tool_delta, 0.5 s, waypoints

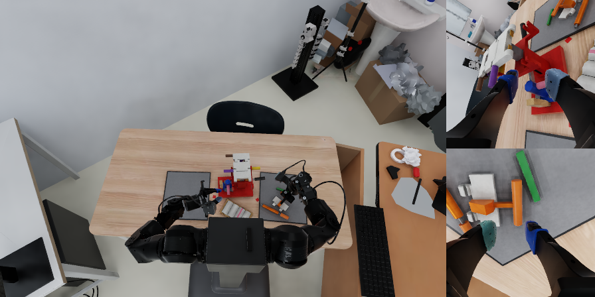R 281 1178 386, -5 100 2, 70 2 72, 29. L -35 1084 358, 88 28 37, 6 73 -68, 29. Camera 1246, -2 88 47, 100 2 0

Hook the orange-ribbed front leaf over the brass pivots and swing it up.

R489505513498496498500 L501500500500500500501
